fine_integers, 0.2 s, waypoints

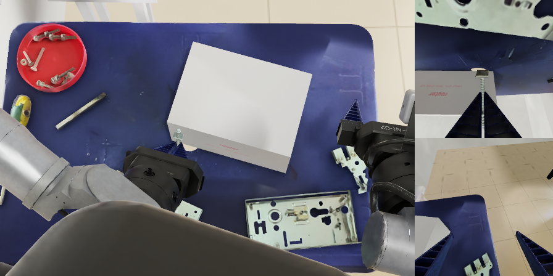R 443 -213 142, 81 13 -57, 16 -99 1, 103. L 300 90 57, 57 0 -82, -4 100 -3, 6. Camera 137 -16 906, 22 7 -97, 31 -95 0
44341,-21292,14202,-27118,-2275,-14261,10340,29965,9010,5747,-657,25295,-261,582

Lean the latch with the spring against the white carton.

44341,-21292,14203,-27117,-2275,-14261,10340,30002,8893,5802,-558,25278,-272,0
